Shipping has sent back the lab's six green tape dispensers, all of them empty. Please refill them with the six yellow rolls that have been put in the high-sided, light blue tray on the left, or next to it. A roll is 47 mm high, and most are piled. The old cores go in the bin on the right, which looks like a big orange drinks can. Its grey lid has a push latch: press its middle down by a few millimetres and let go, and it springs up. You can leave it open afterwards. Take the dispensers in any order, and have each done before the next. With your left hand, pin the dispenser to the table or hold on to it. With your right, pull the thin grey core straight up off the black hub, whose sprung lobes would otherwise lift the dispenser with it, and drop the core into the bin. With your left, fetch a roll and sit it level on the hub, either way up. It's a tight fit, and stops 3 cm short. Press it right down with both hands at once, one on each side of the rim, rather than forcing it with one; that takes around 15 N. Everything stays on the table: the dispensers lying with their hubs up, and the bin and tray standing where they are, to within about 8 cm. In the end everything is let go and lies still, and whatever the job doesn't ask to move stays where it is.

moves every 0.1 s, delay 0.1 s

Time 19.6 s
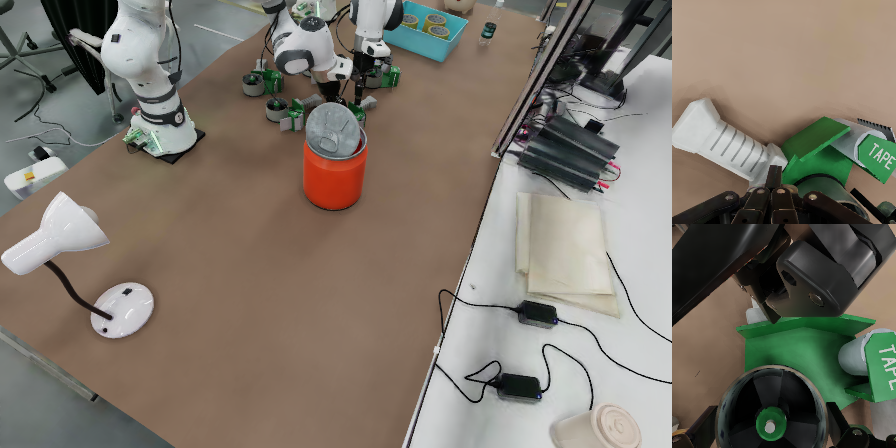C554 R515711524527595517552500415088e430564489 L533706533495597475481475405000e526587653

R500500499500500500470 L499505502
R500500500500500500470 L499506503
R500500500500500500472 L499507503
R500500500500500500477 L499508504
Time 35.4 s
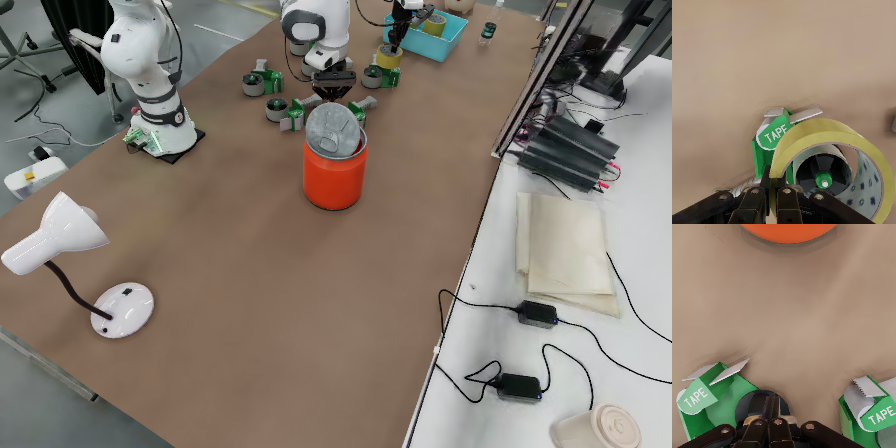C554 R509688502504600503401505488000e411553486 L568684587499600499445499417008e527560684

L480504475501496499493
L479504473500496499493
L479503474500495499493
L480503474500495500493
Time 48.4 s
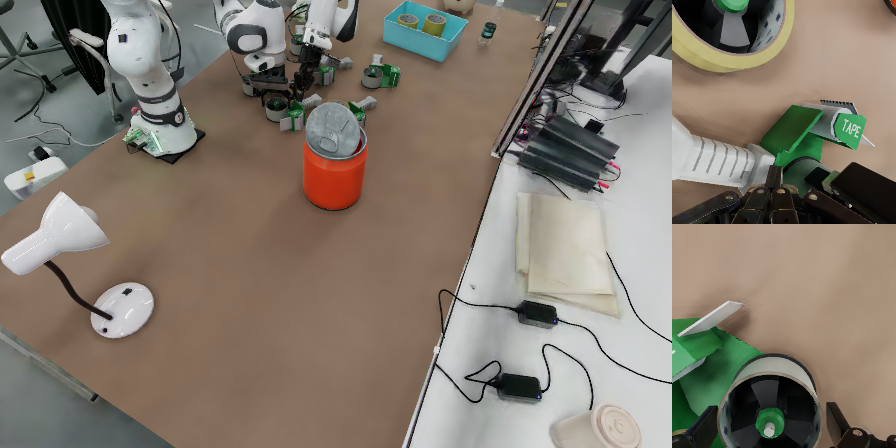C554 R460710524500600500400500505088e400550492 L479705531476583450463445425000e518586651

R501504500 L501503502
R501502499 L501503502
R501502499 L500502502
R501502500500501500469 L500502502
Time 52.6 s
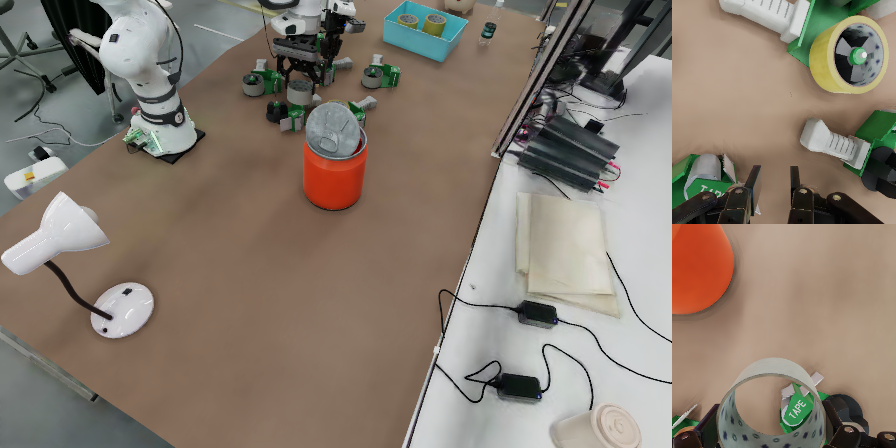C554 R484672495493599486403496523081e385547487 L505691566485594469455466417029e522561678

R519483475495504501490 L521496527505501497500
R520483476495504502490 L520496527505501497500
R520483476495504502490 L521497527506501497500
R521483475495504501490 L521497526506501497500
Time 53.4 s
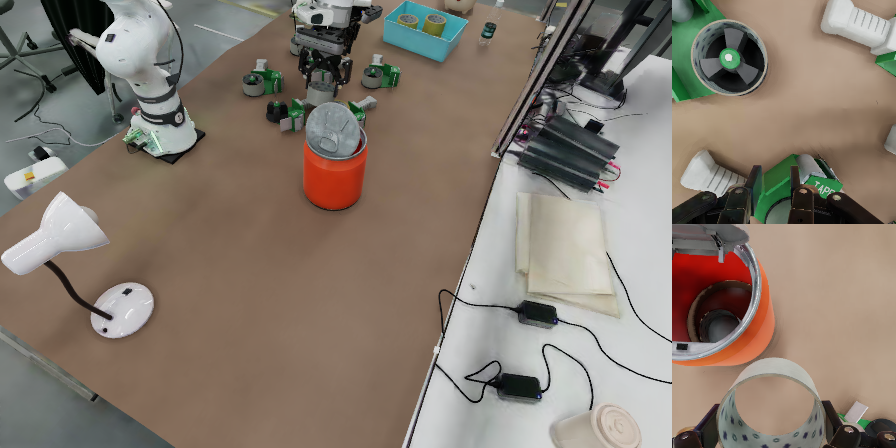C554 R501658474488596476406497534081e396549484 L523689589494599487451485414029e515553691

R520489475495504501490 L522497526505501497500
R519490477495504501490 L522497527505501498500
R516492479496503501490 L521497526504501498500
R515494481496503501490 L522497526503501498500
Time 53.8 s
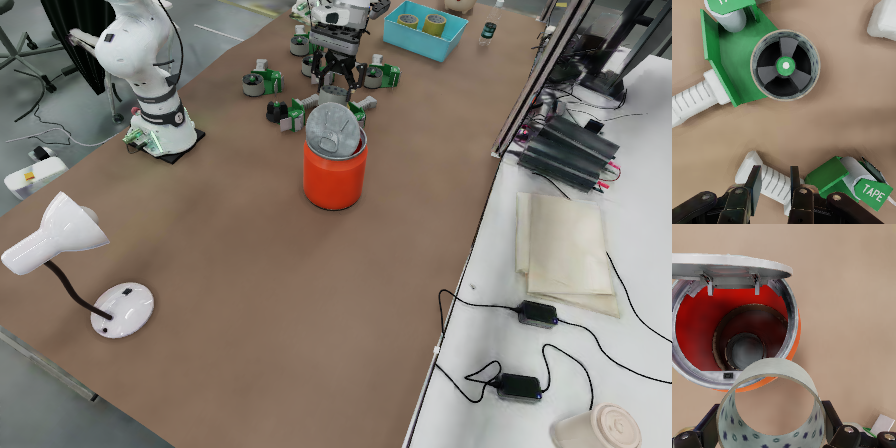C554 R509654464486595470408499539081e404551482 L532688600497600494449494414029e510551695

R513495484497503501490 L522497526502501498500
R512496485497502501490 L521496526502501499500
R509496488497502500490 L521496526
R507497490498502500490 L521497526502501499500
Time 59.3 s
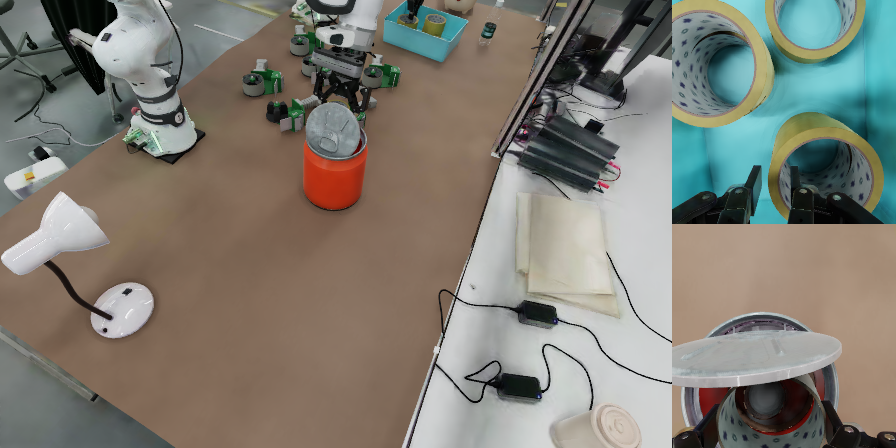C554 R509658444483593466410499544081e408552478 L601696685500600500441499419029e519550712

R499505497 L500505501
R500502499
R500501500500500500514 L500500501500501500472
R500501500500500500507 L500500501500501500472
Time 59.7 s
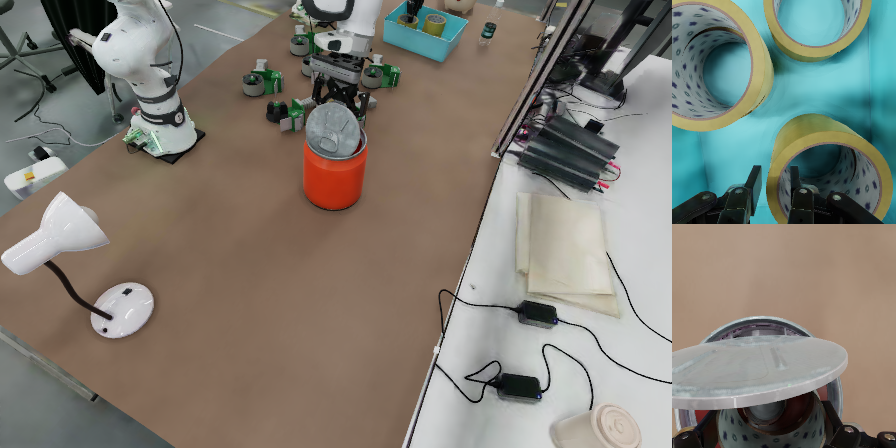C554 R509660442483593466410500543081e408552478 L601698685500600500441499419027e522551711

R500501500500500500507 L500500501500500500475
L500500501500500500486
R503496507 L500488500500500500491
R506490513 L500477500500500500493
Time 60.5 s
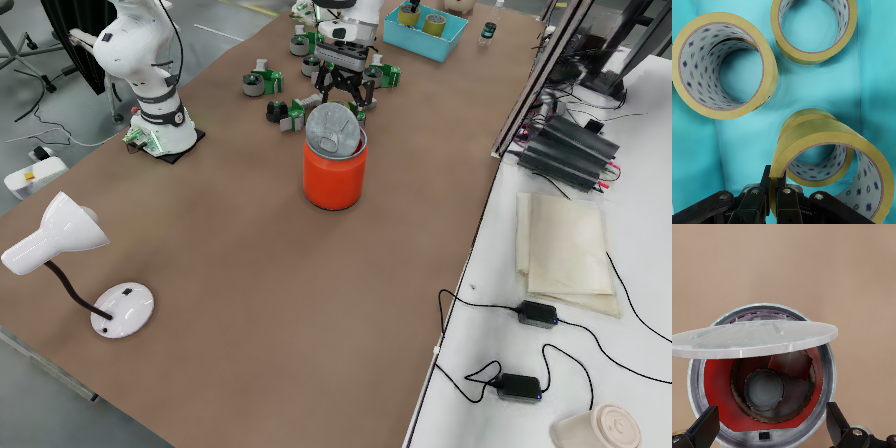C554 R512655448484593466410500543088e409552479 L601688685501600500440500420008e512548712

R503495507 L499487499
R501497505 L499492499
R501498504 L499494499
R502497504 L500494499
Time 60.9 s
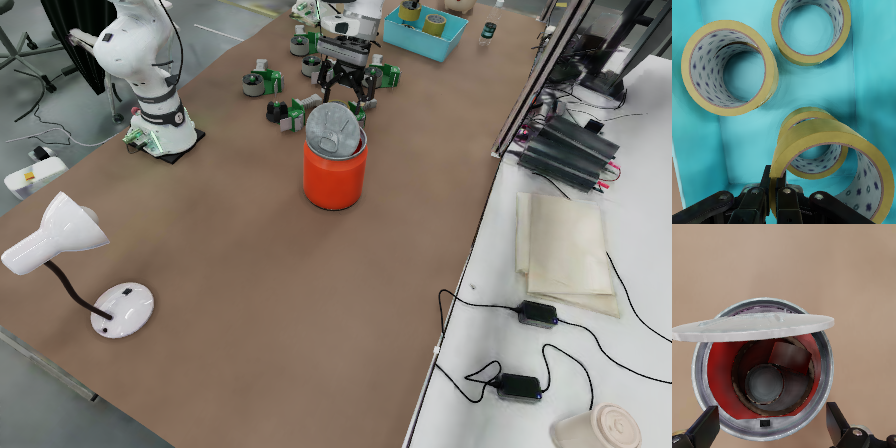C554 R513654450484593466410500543088e409552480 L601684685500600500440500420008e509548713

R502496505 L500491499
R502496506 L499490499
R502497506 L499491499
R501497504 L499494499
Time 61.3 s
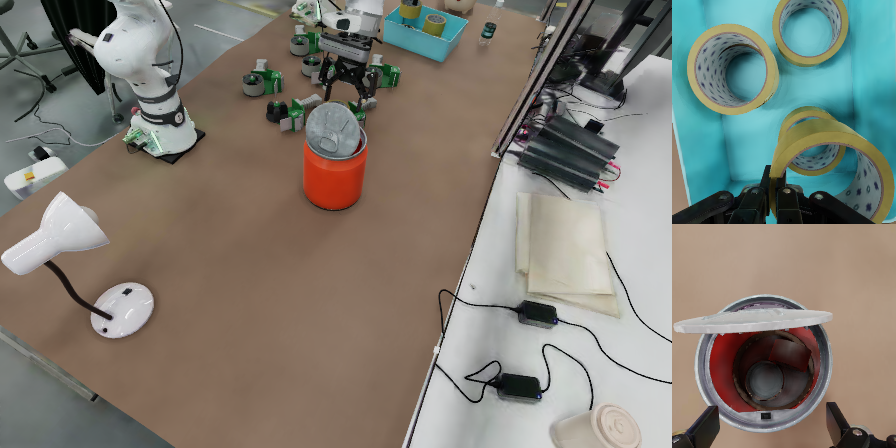C554 R514652452484593466410500543088e409552480 L601681685500600500440500420008e507548713

R500499502 L499497499
hold
hold
hold
hold
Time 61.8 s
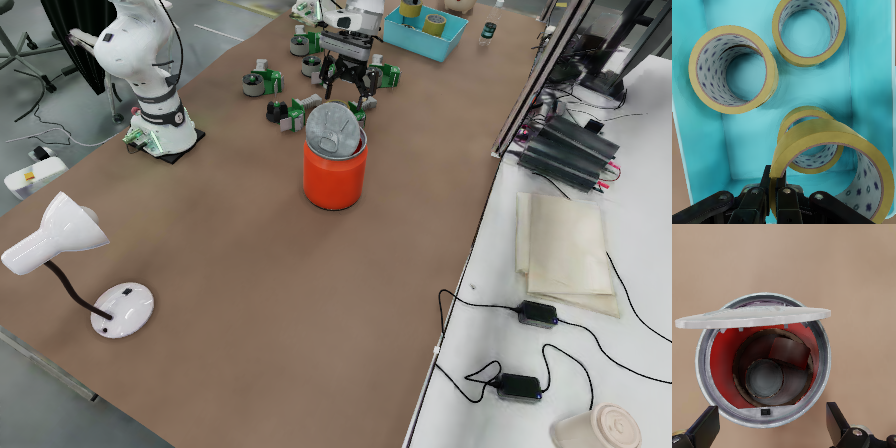C554 R514652452484593466410500543088e409552480 L601680685500600500440500420008e506548713

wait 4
R492503506503496502494 L493499492500499500493
R484506513506492504494 L486499484
R476509518509490505488 L479499476500498500493
R475510520511489505493 L478499475
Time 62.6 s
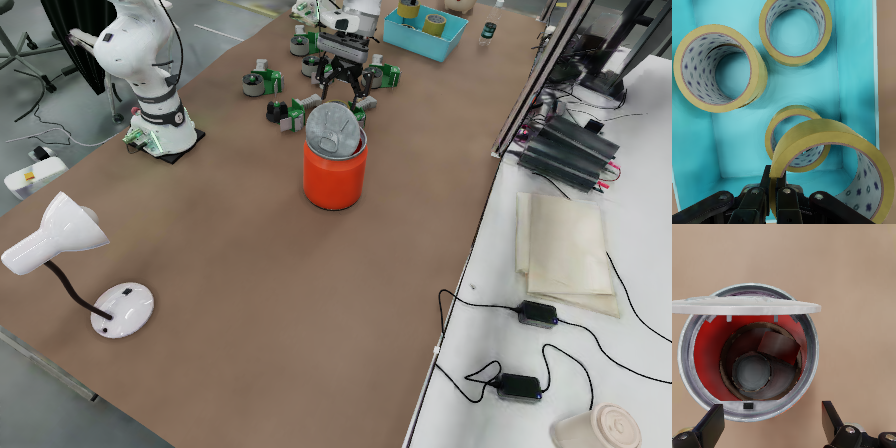C554 R510654456482594471407493536081e408552480 L597679680500600500441500419008e504547713

R475512520511488504460 L477499475500498500493
R475512520511488504460 L477499475
R474512520511488504460 L477499475501498500493
R475512520511489503460 L478500475
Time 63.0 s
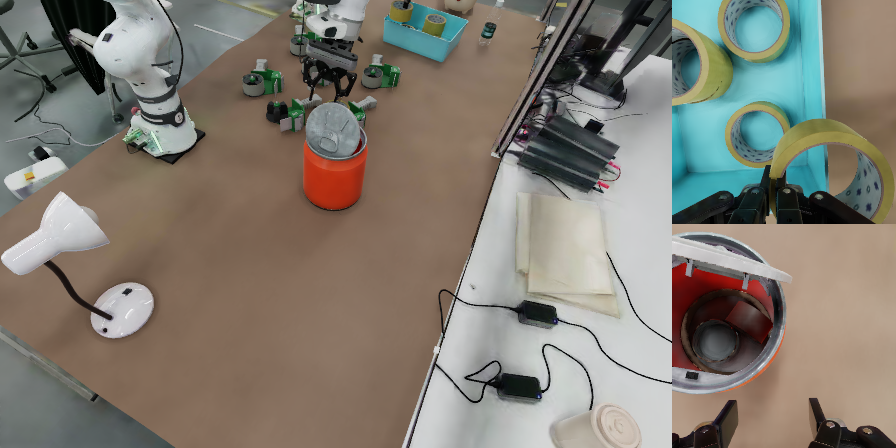C554 R499659465478596483403481517058e401550481 L587679670500600500443500418008e498547713

R476514519511489502460 L478500474500498500493
R475514520511488502460 L477500474500497500493
R475514519511488502465 L477501475
R476515519511489502474 L477501474500498500493
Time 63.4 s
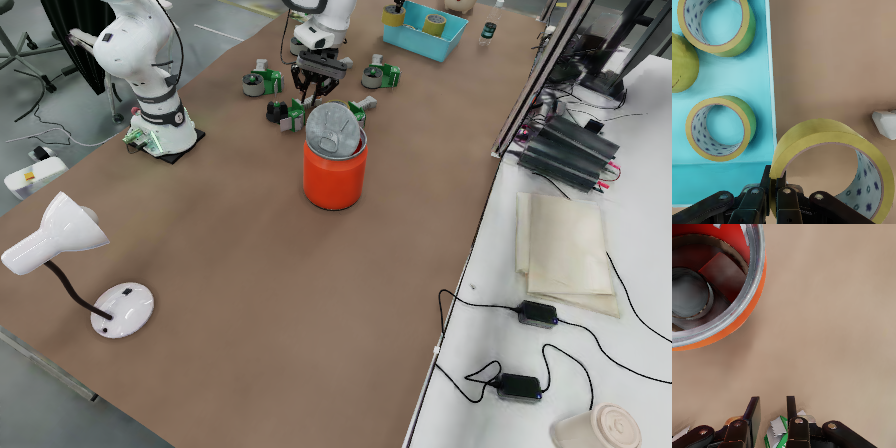C554 R489664474476597495403475496021e396548482 L578679659500600500445500416008e494547712

R476516520511489502483 L478502475
R476516519511489501493 L478501475500498499493
R476515519511489500500 L478502474
R476515519511489500500 L478502474500498499493
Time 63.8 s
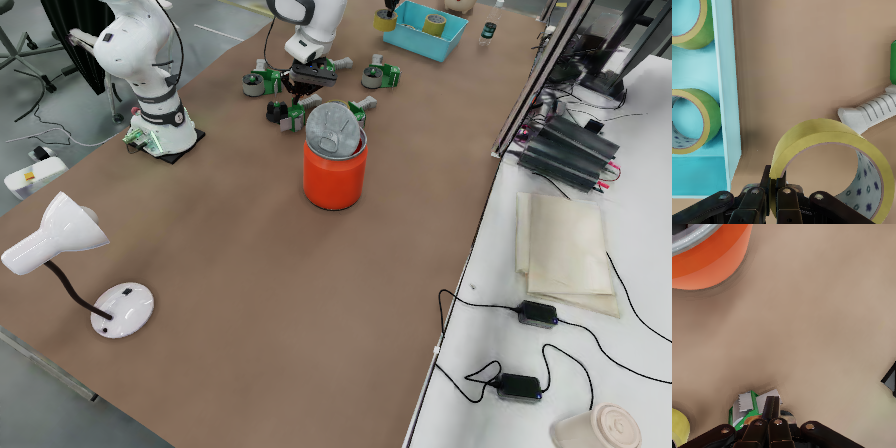C554 R479671482472596506406475476000e393548483 L568679648500600500447500415008e492548712

R476515520511489500500 L479503474500497500493
R477515520511489500500 L479503474
R476515518512490499500 L478503472500498500493
R476515518512490499500 L478503473
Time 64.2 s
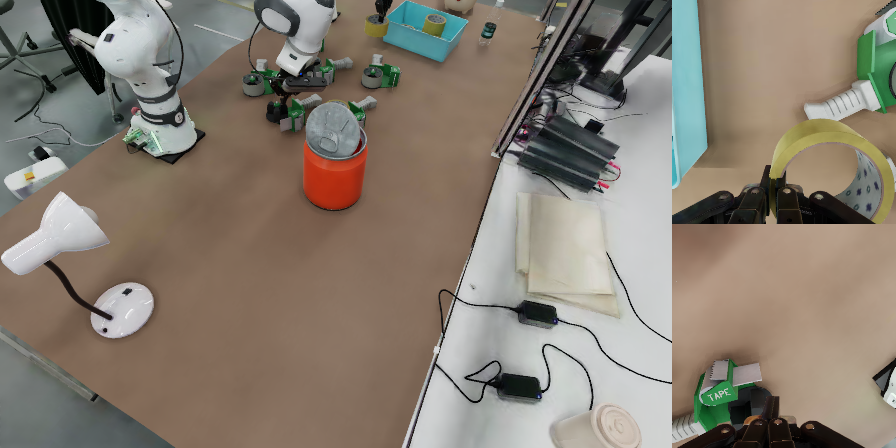C554 R469677491469594517412479456000e390547484 L558680637500600500449500414008e492548710

R478514517511491498500 L478503473500498500493
R480513517510491498500 L479504473
R482511515509492498500 L479503473500498500493
R484511513508493498500 L478503473
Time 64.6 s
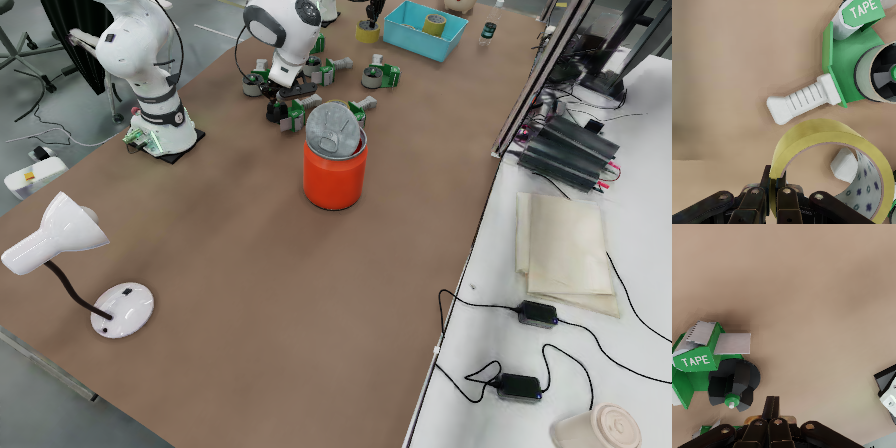C554 R460683498467590528419489442000e388547484 L548681627500600500451500413008e493548708

R487509511507494498500 L478503473500498500493
R488508510506495498500 L479503473500497500493
R491506507504497499500 L480504473
R492505505503498499500 L479503473500498499493
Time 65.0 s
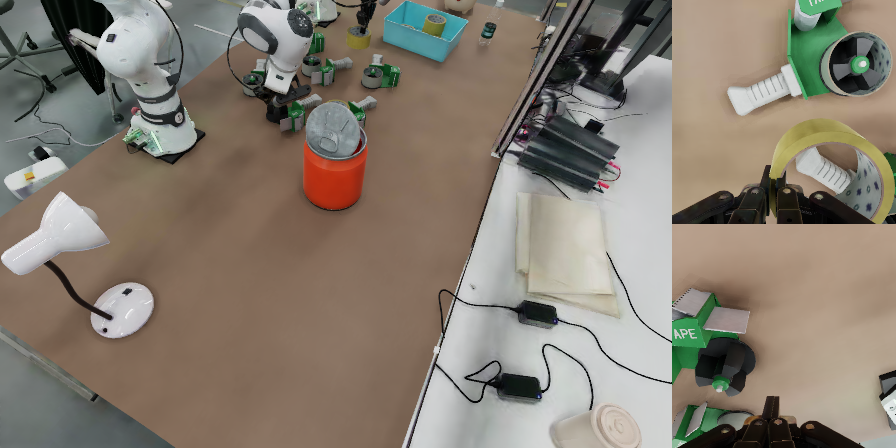C554 R454686503466588534425496434000e388547484 L539682616499600500454500411008e497548704

R496503503 L478503472
R499501501 L478503473500498500493
R500500499 L478503472
L479503473500498500493
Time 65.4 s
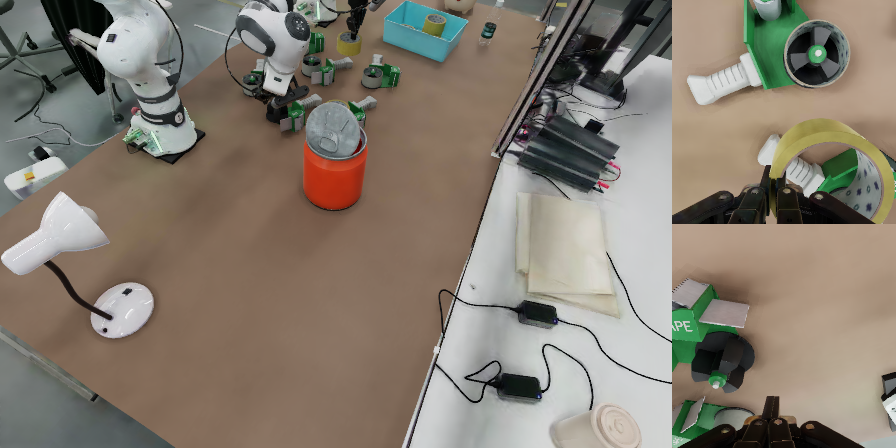C554 R453687504466587535425498433000e388547484 L529683605500600500456499410008e503549699

L479502473
L478502473501498499493
L478503472
L478503471500498500493
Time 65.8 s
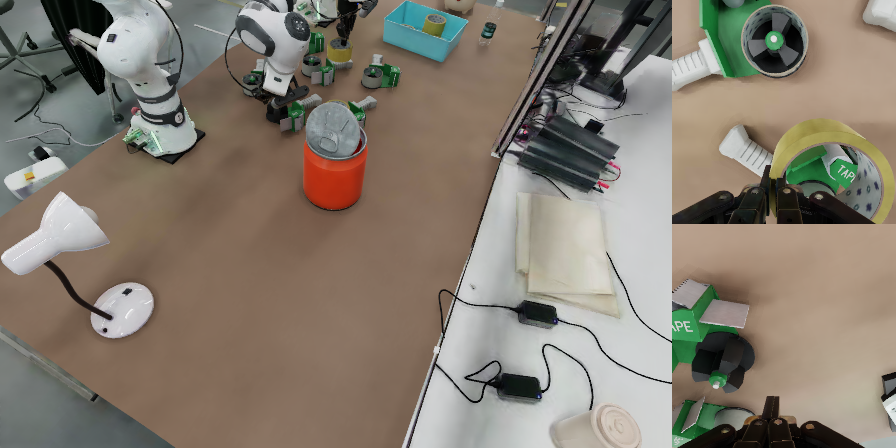C554 R453687504467587535425498433000e388547484 L519684594500600500458500409008e510552693

L479503472
L479502473500498500493
L478502473
L479502472500498499493
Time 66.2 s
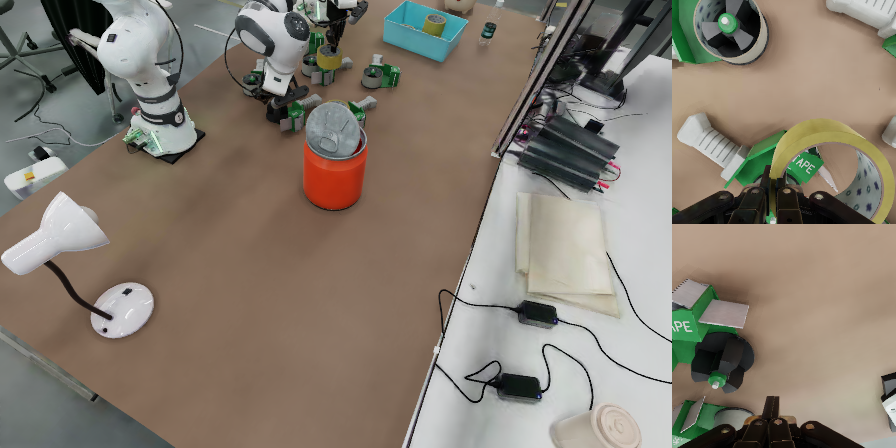C554 R453687504467588535425498433000e388547484 L509685584499600500460500408008e516556685

L480503472500497499493
L479503472
L478503472500498500493
L479502472
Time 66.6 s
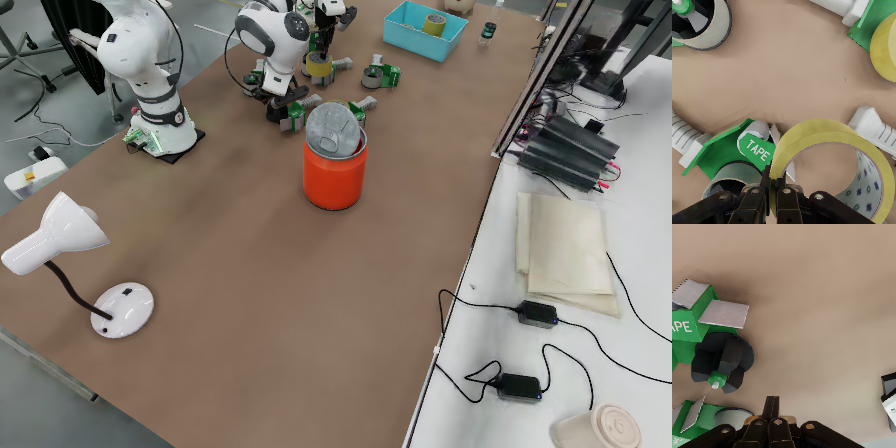C554 R453687504467588535425498433000e388547484 L500687573500600500463500407008e518562676

L479502472500498500493
L479502472
L479503471500498500493
L479503471500497499493
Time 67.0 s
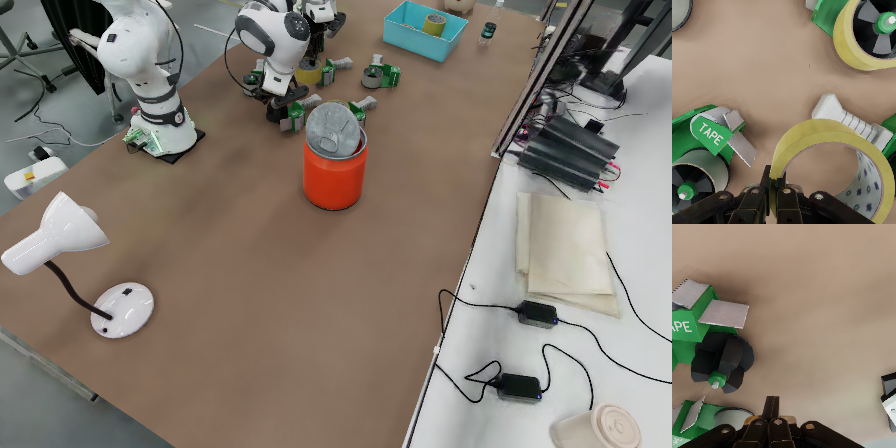C554 R453687504467588535425498433000e388547484 L490687562499600500465500406008e518568666

L479503472
L478502472500498500493
L479502472
L480503471500498500493
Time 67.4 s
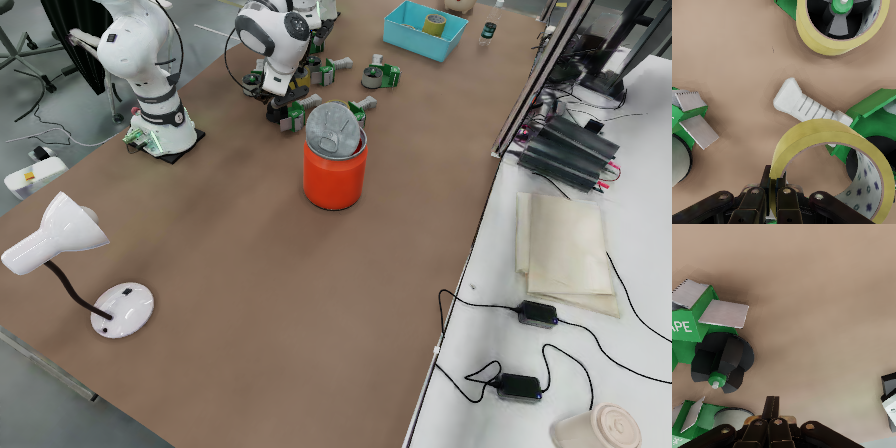C554 R453687504467588535425498433000e388547484 L480689551499600500467500406008e514576657

L480503473500497499493
L482502476
L491501485
L494501487
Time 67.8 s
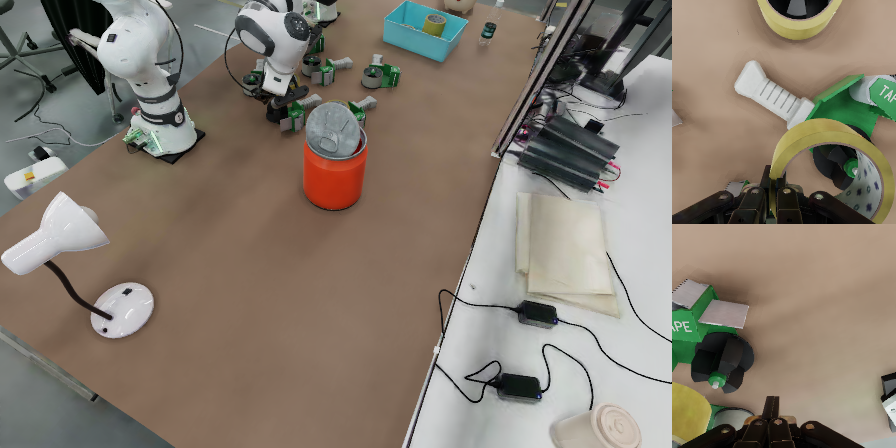C554 R453687504467588535425498433000e388547484 L472690542500600500469500405008e509585650

L494501487500498500493
L491501486
L492502489
L496501491
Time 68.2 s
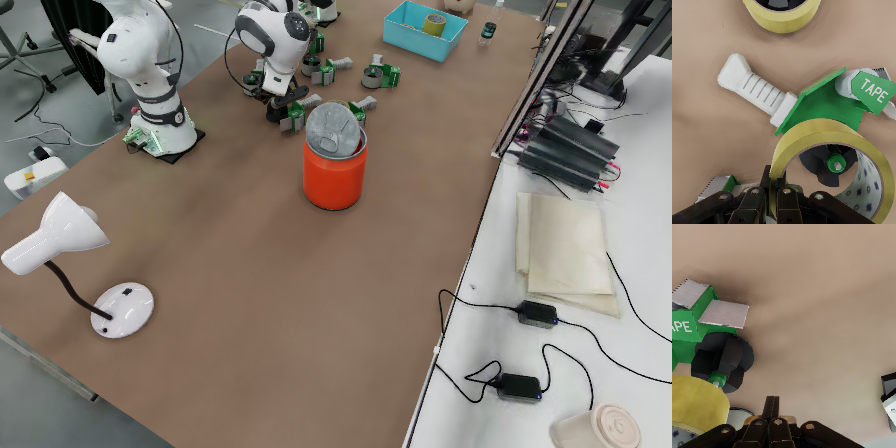C554 R453687504467588535425498433000e388547484 L468690538500600501470501405008e506589647

L497501492
L497501492
L496501492
L497501493499498500493
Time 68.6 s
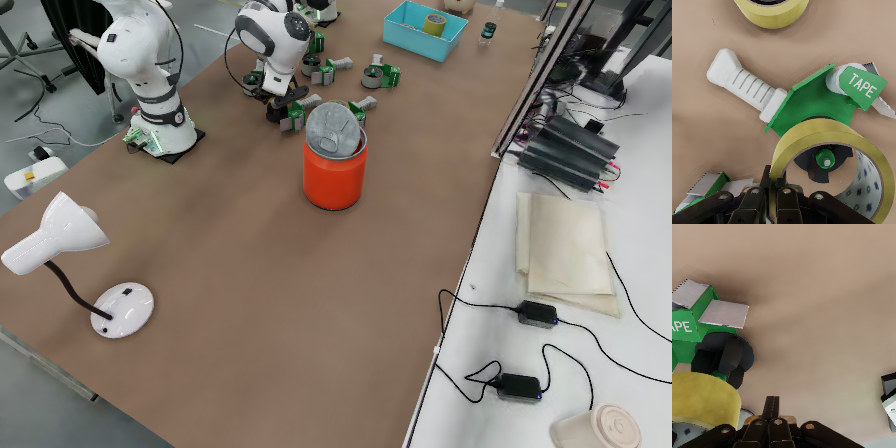C554 R453687504467588535425498433000e388547484 L466690535500600501470501405008e504592645

L498501493
L499501496
L500501497
L501500498
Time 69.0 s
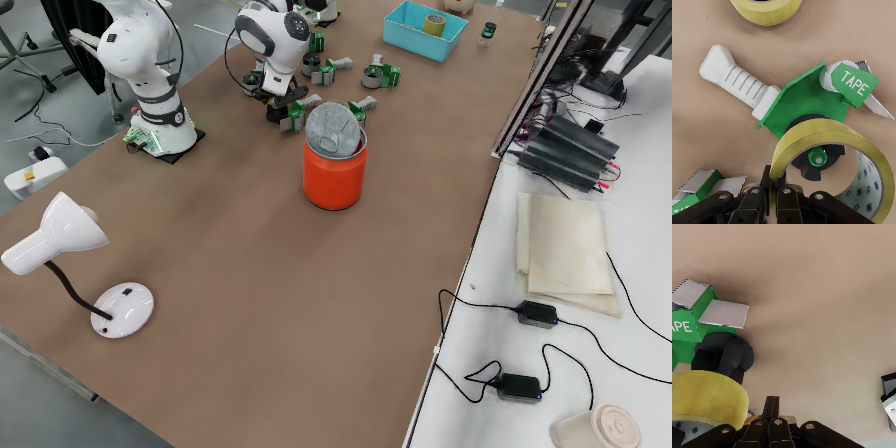C554 R453687504467588535425498433000e388547484 L465690534500600500471500404008e503593644

L502500498
L502500498
hold
hold
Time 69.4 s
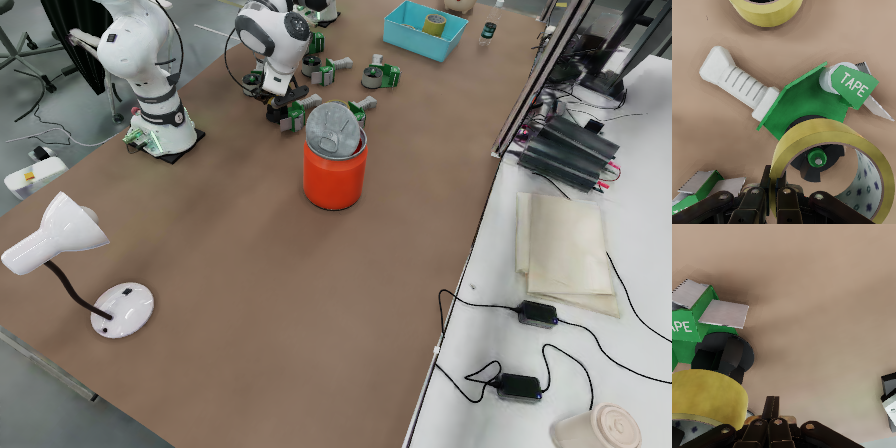C554 R453687504467588535425498433000e388547484 L465690534500600500472500404008e503594644

hold
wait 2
L497510501
L493519501
L493524500
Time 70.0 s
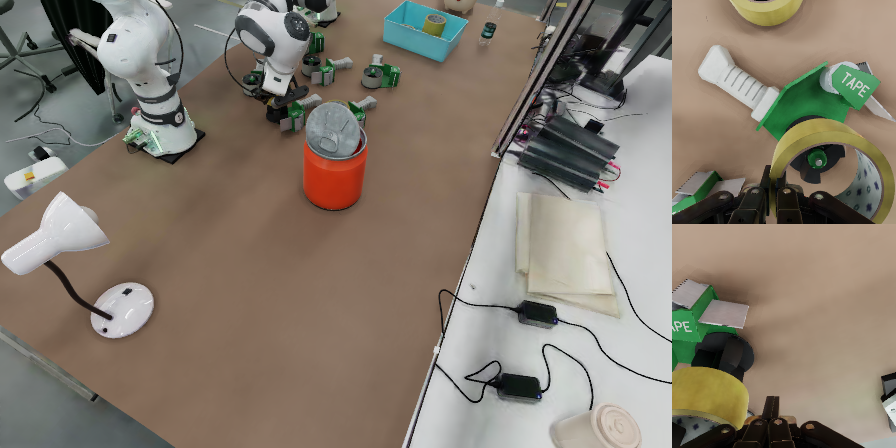C554 R453687504467588535425498433000e388547484 L464693534500600500472500404008e503595644

L497520499
L501513499
L501512500
L500507500
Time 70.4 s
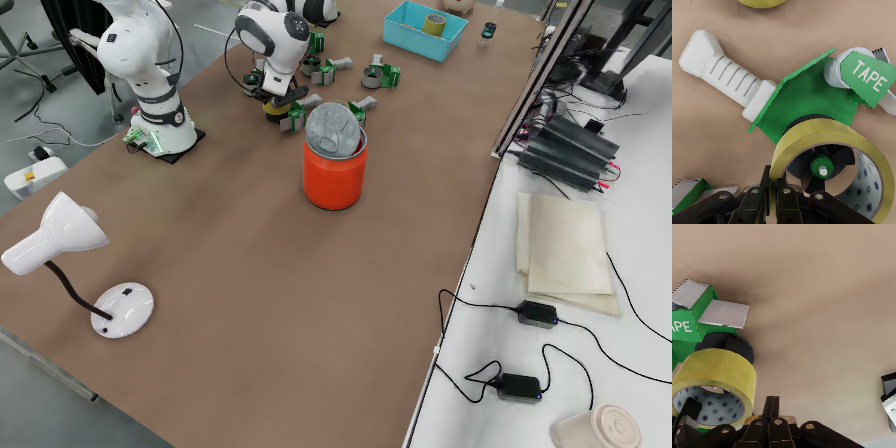C554 R453687504467588535425498433000e388547484 L463700534500600500472500404008e502598642

L500503500
L499501500500500500517
L499501500500500500517
L499493500500500500516
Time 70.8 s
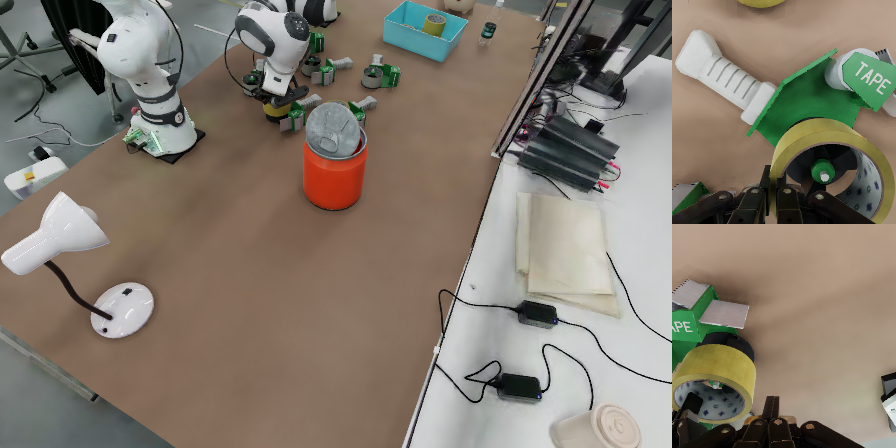C554 R453687504467588535425498433000e388547484 L463701534500600500472500404013e502598642

L500485500500500500506
R502504509 L501479500497500501500
R504507517 L499479500493501502500
R506510523 L500488501492500503476
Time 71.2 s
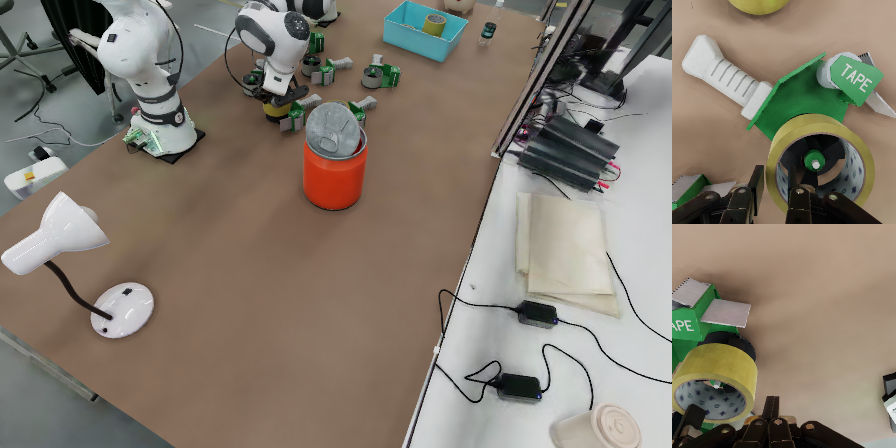C554 R453688505467588535426498433000e388547484 L463695532499600496472496404024e503595644

R507510522 L501496502493500502476
R506507516 L500500501496500501480
R504505513 L499500501499500500490
R502506506 L501502501
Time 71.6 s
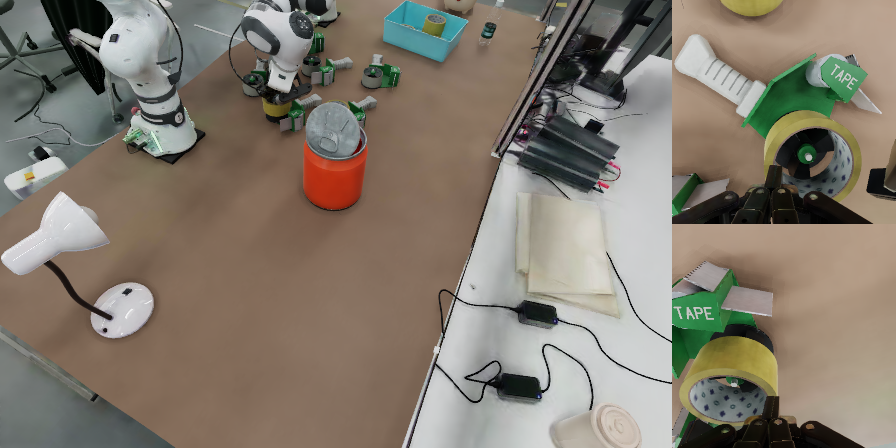C554 R455691513467588535426498433000e393548485 L462693532496599488472487405001e506589647

R502508503 L502506501
R501511501 L500511500
R501511501 L500512500
R501512502 L501512500
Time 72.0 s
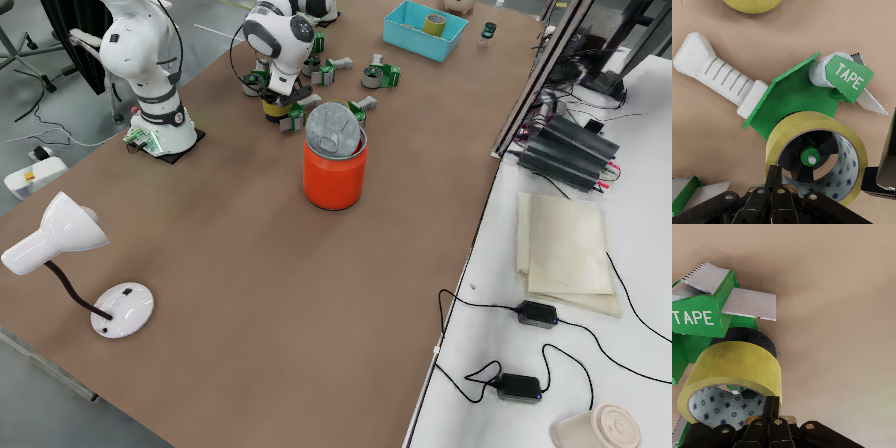C554 R455694514467588535425498433000e397549485 L462695533496599489472488405000e506590646

R501513502 L501515500
R501512502 L501513500
R501509501 L501509499
R501506501 L501506500
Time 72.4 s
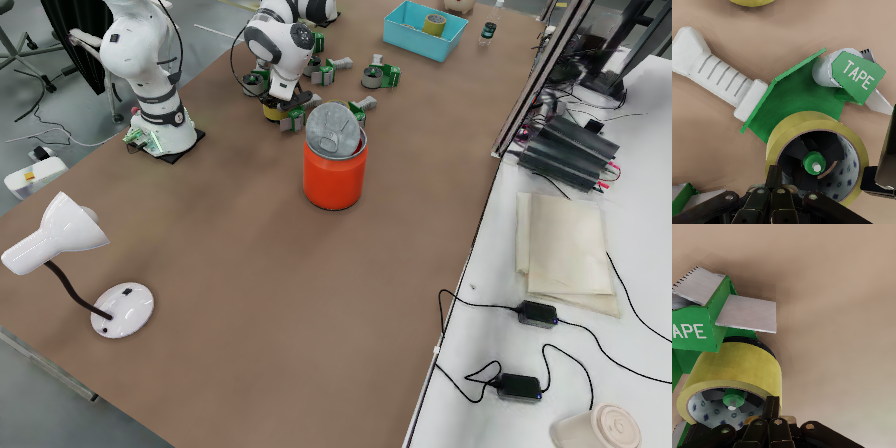C554 R455699514467588535426498433000e401550486 L462700533496599489472488405001e506592645

R501508501 L501509500
R501508501 L501509500
R501506502 L501508500
R500504502 L501506500
